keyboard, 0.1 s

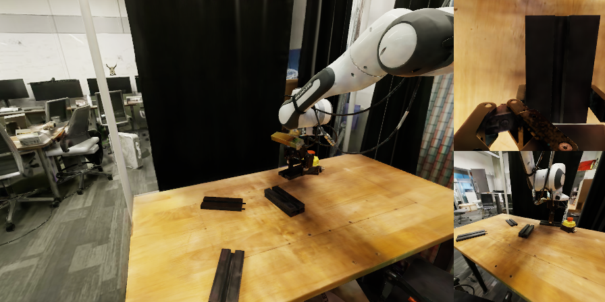R 284 430 861, 0 100 0, -51 0 86, 64. Camera 488, -1 35 93, 100 4 0

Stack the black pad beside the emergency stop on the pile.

> s1 x40
